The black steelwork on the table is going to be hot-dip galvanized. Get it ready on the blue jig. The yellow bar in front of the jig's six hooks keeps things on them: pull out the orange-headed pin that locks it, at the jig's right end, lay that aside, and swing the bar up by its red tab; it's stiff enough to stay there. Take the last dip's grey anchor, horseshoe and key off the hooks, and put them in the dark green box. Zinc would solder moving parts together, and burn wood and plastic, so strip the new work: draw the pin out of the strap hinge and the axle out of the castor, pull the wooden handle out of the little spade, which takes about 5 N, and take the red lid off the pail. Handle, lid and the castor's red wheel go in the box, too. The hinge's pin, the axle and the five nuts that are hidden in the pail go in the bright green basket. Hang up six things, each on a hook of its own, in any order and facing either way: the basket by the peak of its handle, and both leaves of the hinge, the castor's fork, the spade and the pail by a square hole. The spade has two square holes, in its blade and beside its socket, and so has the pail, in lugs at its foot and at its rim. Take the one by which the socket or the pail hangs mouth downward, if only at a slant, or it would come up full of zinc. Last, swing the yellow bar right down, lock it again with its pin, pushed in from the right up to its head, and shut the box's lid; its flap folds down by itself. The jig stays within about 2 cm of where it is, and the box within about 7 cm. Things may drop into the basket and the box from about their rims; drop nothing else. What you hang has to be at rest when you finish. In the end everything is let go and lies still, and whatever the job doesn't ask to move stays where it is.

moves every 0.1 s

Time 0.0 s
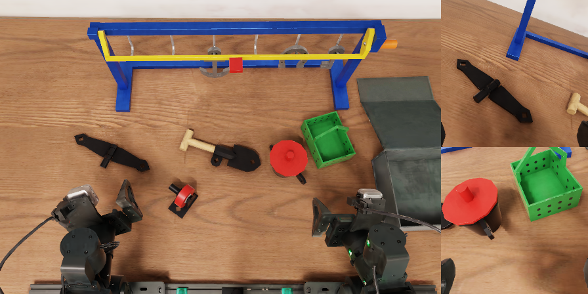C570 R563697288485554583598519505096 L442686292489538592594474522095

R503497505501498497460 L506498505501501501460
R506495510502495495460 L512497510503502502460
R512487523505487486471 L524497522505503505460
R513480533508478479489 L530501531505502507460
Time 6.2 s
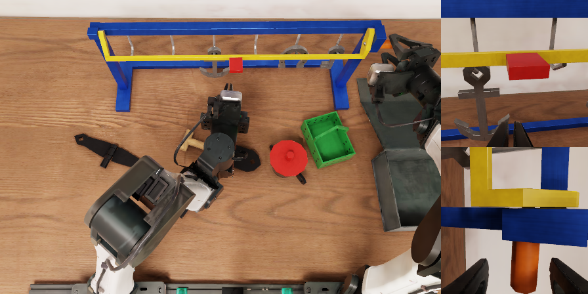C570 R589667365466526590498404527046 L506681348511497599599499489004

R501497504 L504499500
R500497503 L504499500
R500497503 L503499501
R500497503 L502499501
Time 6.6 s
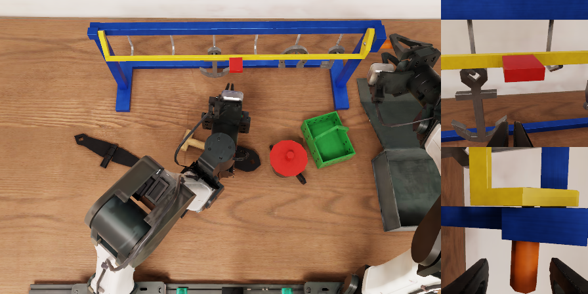C570 R589667365466526590498404527046 L507680348512497599599499488004

R500497503
R500497503
R500498503
R500499502
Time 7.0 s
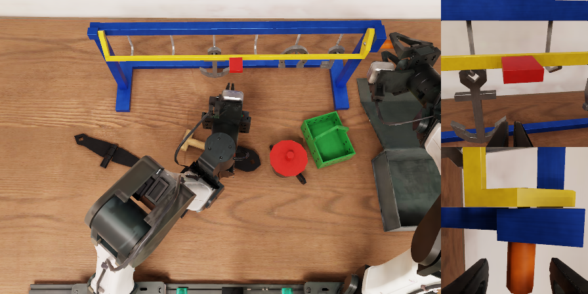C570 R589666365466526591499404527046 L507680348512496599599499488004

hold
hold
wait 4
R500500500500500500495
R500500500500500500495
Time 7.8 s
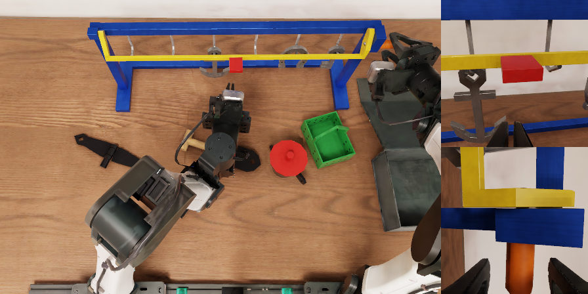C570 R589666365466525591499404527044 L507680348512497599599499488004

R500500500500500500492
R500500500500500500492
R500500500500500500492
R500500500500500500492
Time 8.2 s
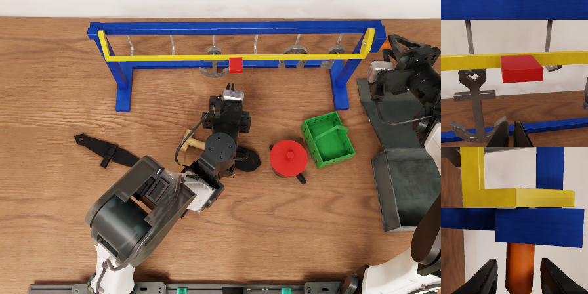C570 R589666365466525591499404527031 L507680348512497599599499488004

R500500500500500500492
R500500500500500500492
R500500500500500500492
R500500500500500500492
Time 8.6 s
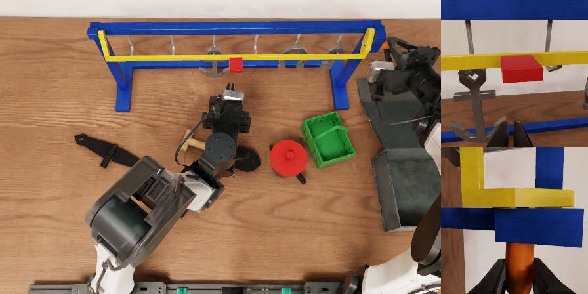C570 R589666365466525591499404526020 L507680348512497599599499488004

R500500500500500500492
R500502499500500500492
R500501499500500500495
R500502499500500500495
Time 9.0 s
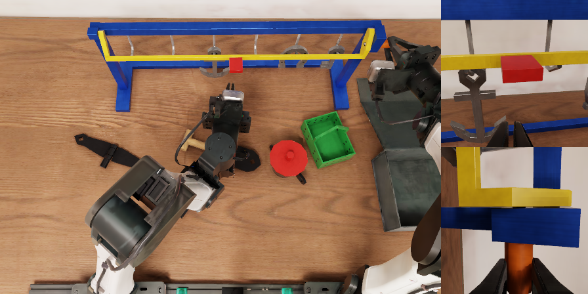C570 R589665366467525591499403526019 L507680348512497599599499488004

R507502499499500500506
R513502499
R519501499
R524501500
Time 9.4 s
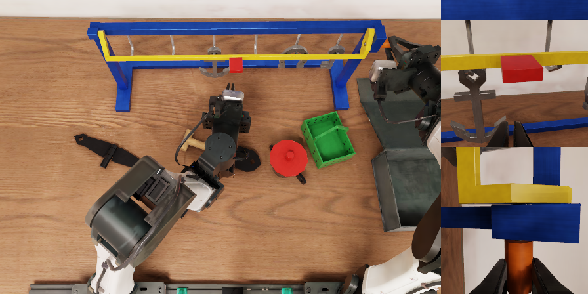C570 R590666366464525590500404527019 L507680348512497599599499488004

R533500499
R537500499
R537497488
R534494476
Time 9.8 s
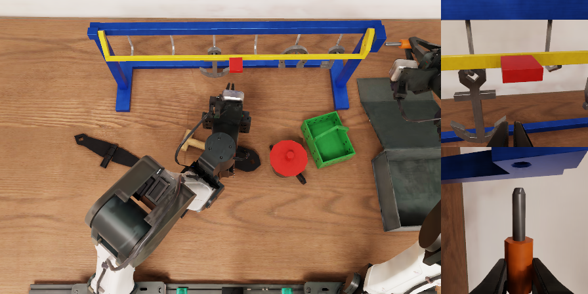C570 R601666366468526591501404528019 L507680348512497599599499488004

R527490459500499500500
R520484446500499501500
R500490437492503510500
R482501436485507518500
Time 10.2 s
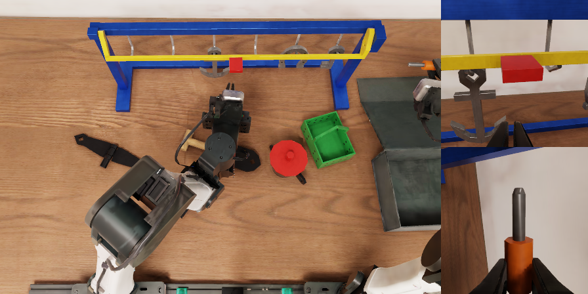C570 R609666350471532590510407536019 L507680348512497599599499488004

R471515438478512524500
R471524438474516527500
R475530438472521526500
R476534439472523524500
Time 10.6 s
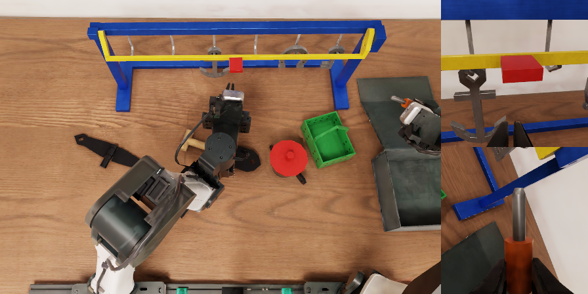C570 R599672332472548583537426556019 L507680348512497599599499488004

R477539439471525522500
R478543438470527521500
R477547439469527519500
R477549439470527517500
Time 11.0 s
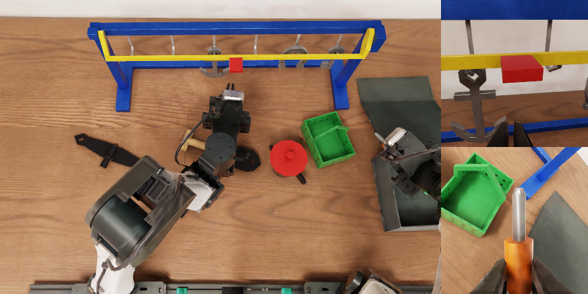C570 R590687310479571567569462562019 L507680348512497599599499488004

R478552440470528513500
R478554439470528511500
R480554442472527509500
R482553443473527507500
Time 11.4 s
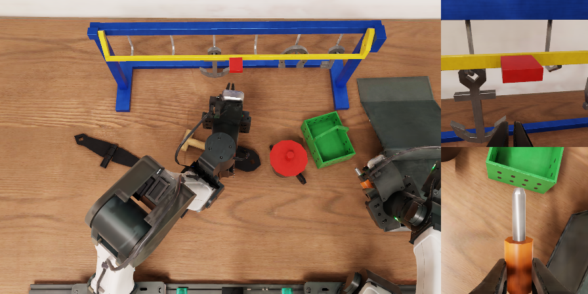C570 R582702293484587547586489550019 L507680348512497599599499488004

R485549451477523504500
R488545458481520502500
R494541472488515501500
R498538484493510501500
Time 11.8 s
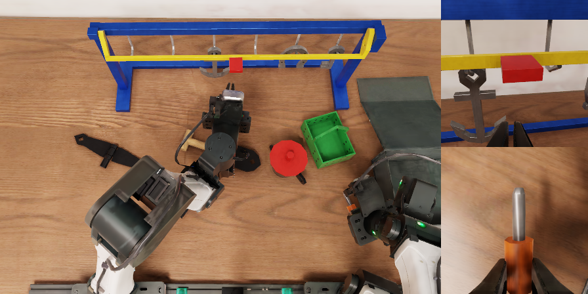C570 R578715283489593534593497536019 L507680348512497599599499488004

R499531489496506501500
R496526487495502502500
R495518487496501502500
R495511489497500501500
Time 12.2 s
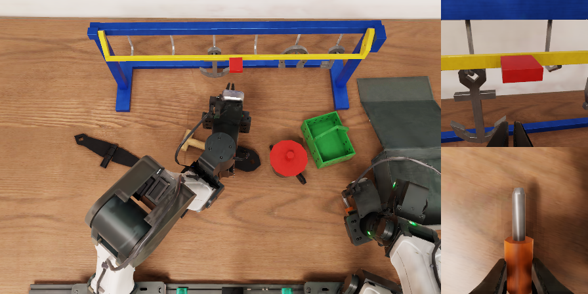C570 R579721282490594532595499532019 L507680348512497599599499488004

R495508489
R496507490
R496507490
R496507491
R496507491
R496507490
R496507490
R496507490
R496507490
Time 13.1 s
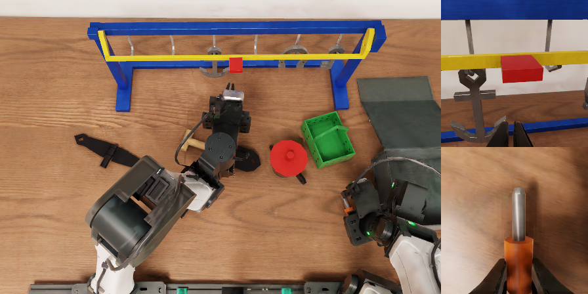C570 R579722282490594532595499532019 L507680348512497599599499488004

R496507490
R497504493
R498501497
hold
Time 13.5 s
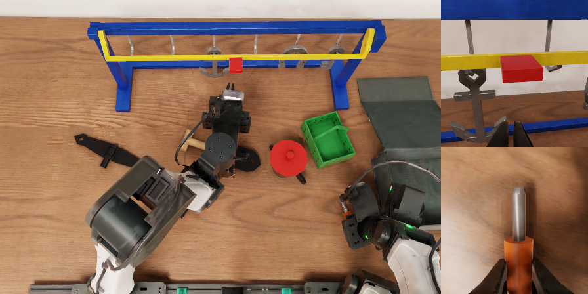C570 R578723280490595531595499532019 L507680348512497599599499488004

hold
hold
R499501499
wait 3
R499501499500500501523 L500501507
R499501499500500501523 L500502514
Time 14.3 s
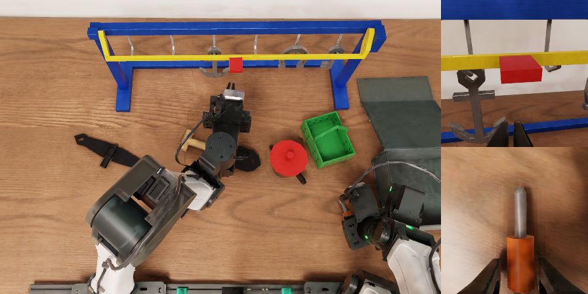C570 R578723280490595531595499532028 L507680348512497599599499488004

R499500500500499501513 L503503526501500500500
L502504536
R500494498 L502504539
R501488496500500501500 L503503537
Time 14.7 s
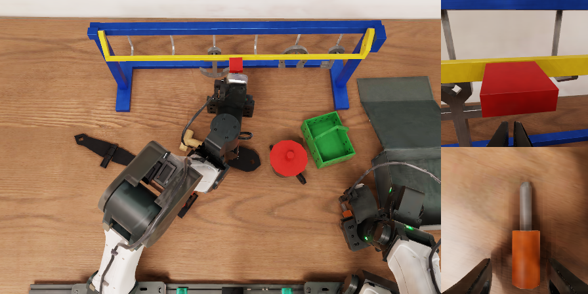C570 R578723279490595530595500532041 L509682359512497599599500488004

R503473496502500500521 L503495524
R506459501505500499521 L501490514
R504453529513501495510 L500484505
R499455552520502492500 L499480502
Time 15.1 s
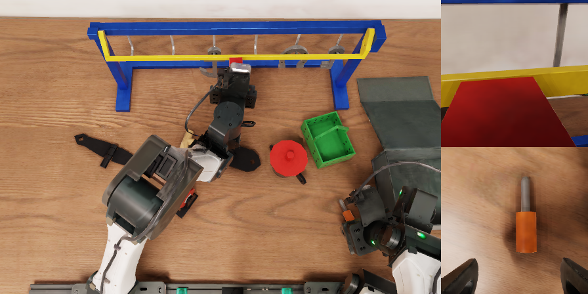C570 R577714279491594533594497533062 L511683364513499599599501487004

R493460563522506492500 L498473500
R493461565523511493500 L499464498504500498500
R496461566523515496500 L498458495505500497500
R497462566523516498500 L498457492506500497500
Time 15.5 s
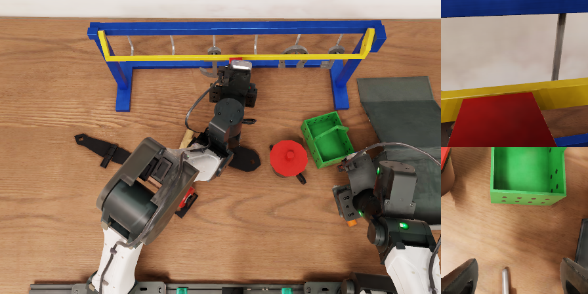C570 R573703298497583556594483530062 L511681364513501599599502487004

R497463565524516501500 L497461490505500497500
R496463564525515503500 L496460488505499497500
R496460565527513506500 L496455486506499497500
R495461565526511508500 L496452486507499496500
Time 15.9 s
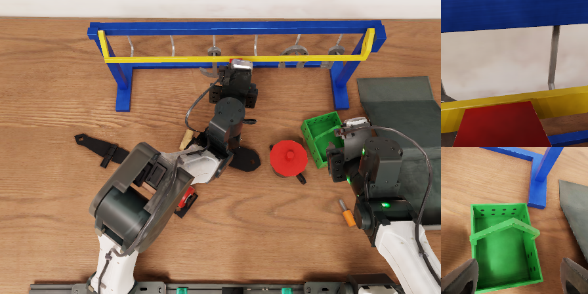C570 R570692323502559580597479513062 L511678362513503599599503487004

R494463564526509511500 L496451485507499496500
R492464564526507514500 L495453485507499496500
R492467560524505516500 L494460484505499497500
R491469556521503516500 L494459483506498497500
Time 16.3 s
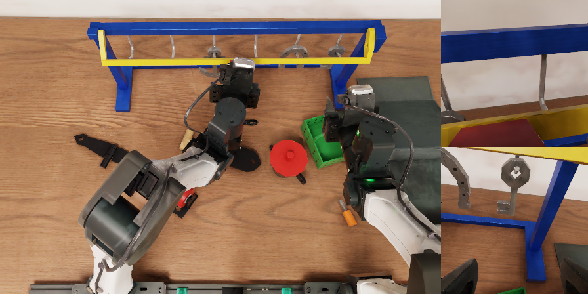C570 R568682343501532595599489502062 L512673359514502599599503486004

R494479548514502513500 L494454483504498496500
R496487542509501510500 L494452483502498497500
R497492532505501506500 L492447488501498496500
R498493525504500504500 L491444494500497495500
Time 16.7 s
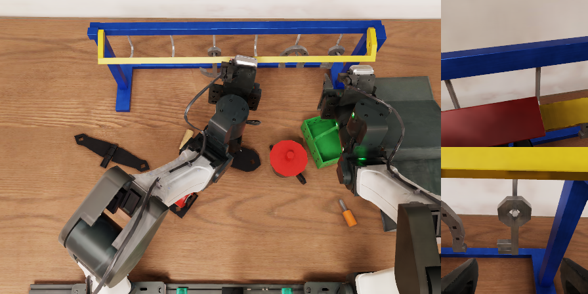C570 R567680355501524597600497500062 L511668356515510598599507485004

R499491517503500503500 L492442503500497494500
R499491512503500502500 L493435510501496492500
R499490509503500502500 L494433516504497490500
R500491508503500502500 L492436520506497490500
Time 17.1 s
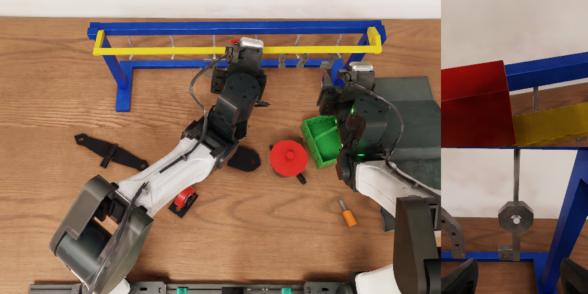C570 R567680356500524597600497501062 L513662358514518597599508485004

R500491508503500502500 L489450519506497491500
R499492508503500502500 L489464516505497493500
R499492508 L491476510504498495500
R500493508 L493483506503498496500
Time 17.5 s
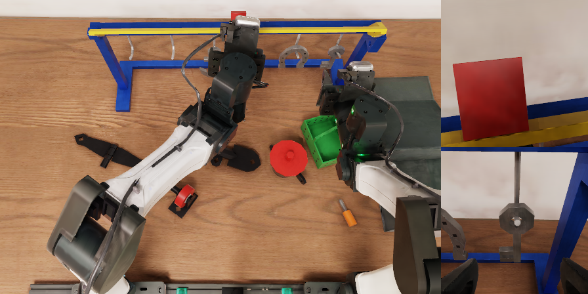C570 R566680356500523597600498501062 L511652363513515598599503486004

R500493508 L494487504502498497500
R500493508 L494487504502498497500
R499493508 L494487504503498497500
R499493508 L494487504503498497500
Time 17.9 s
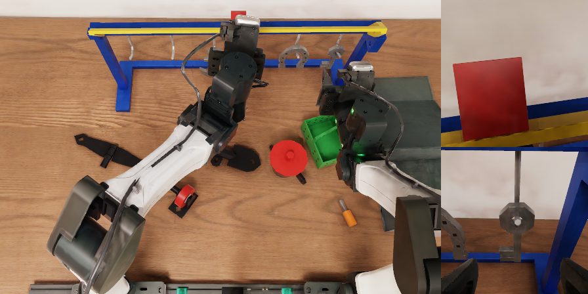C570 R566680356500523597600498501062 L511652363513515598599503486004

R500493508 L494488504503498497500
R500492508 L494487504503498497500
R500492508 L494488504503498497500
R499492508 L494488504503498497500
R500492508 L494487504503498497500
R500492508 L494488504503498497500
R500492508 L494487504503498497500
R499492508 L494487504503498497500
R499492508 L494488504503498497500
R500493506 L494488504503498497500
R500494505 L494488504503498497500
R500494505 L494488504503498497500
R500494505 L494487504503498497500
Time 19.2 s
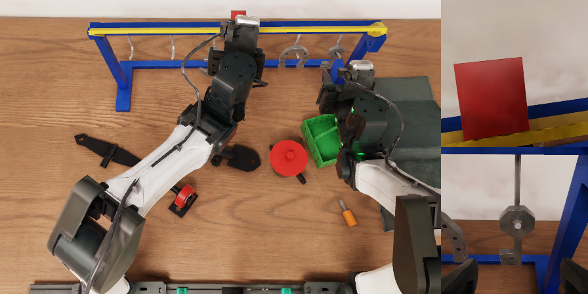C570 R566679357500523597600498501062 L511652363513515598599503486004

R500494505 L494488504503498497500
R499494505 L496490502502499497500
R499494505 L496491502502499498500
R500494505 L496491502502499498500
R500494505 L496491502502499498500
R500494505 L496491502502498498500
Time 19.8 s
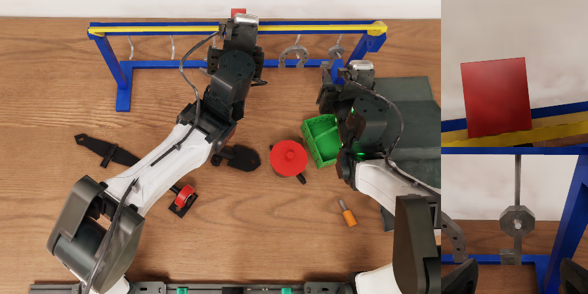C570 R566679357500523597600498501062 L511652363513515598599502486004

R500495510 L497492495502499498540
R500495515 L497493488502499498540
R499497525 L495497472501499498521
R499497531 L492502456
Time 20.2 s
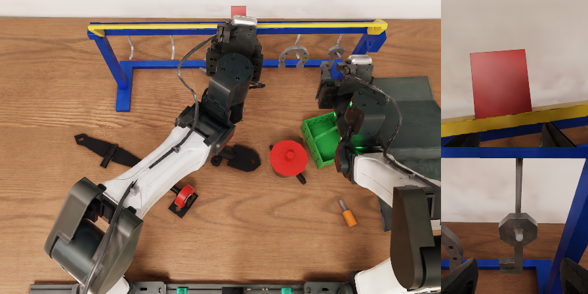C570 R566680361499522597600498501062 L510651361513513598599501486045

R499498532 L482504449499498500500
R499498530 L475505450497498501500
R500499523 L453507465493496504500
R501500518501500501500 L438507476490495506500
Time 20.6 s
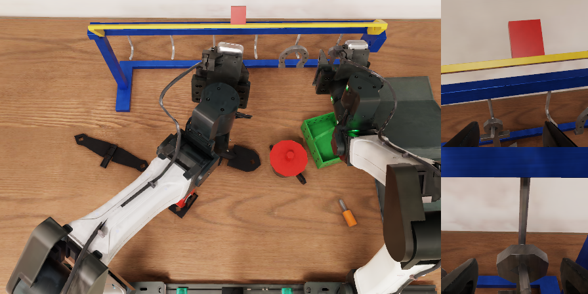C570 R565680369499521598600498501062 L501651348511518598599503488045

R501500511 L429506484488495505500
R501499507 L428506486487497503500
R502497505501500501460 L435508484486500501500
R502496505501500501460 L439510483486502500500
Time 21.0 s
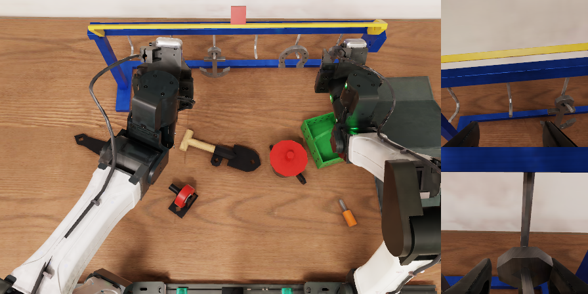C570 R566681370499521598600498501038 L474651345501533594600506497045

R502496505501500501460 L447510484486503498500
R499496505501499501466 L453507486488503497500
R499496505501500501466 L467501489492504496500
R500496505501500501466 L476493492496505496500
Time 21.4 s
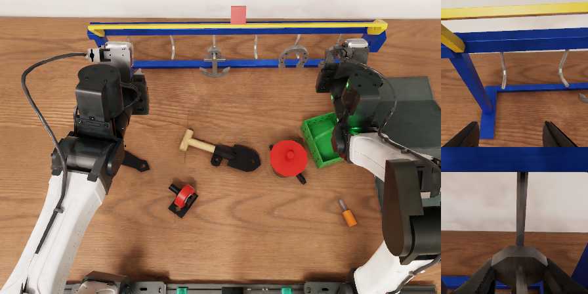C570 R566681370499522598600499501034 L455656342499548588600503500045

R500496505 L486490493498505497500
R500496505 L490491493499505498500
R499492500 L497492494500505499500
R499489495 L501493494501504500500
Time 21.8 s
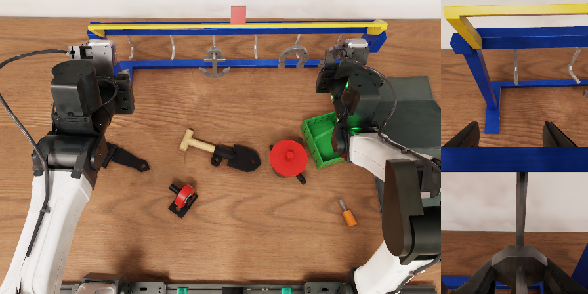C570 R566681370499522598600499501034 L450656341501551586600500499045

R498484485 L504493495501503500500
R498479476 L503493495
R501475463501500501490 L502493495
R505476457500501500490 L502493495
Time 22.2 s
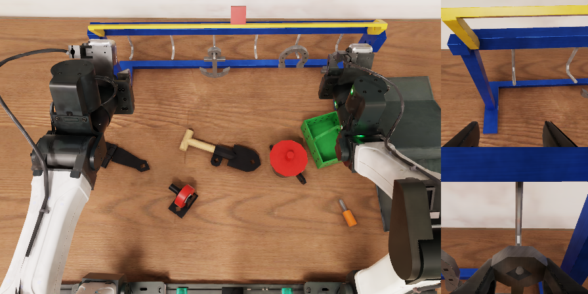C570 R566677363499524597600499501034 L451655341503551586600499497045

R522482450488507499490 L502494495
R538487448478512497490 L502494495
R551485446474517497490 L502494495
R559481451475519497490 L502494495
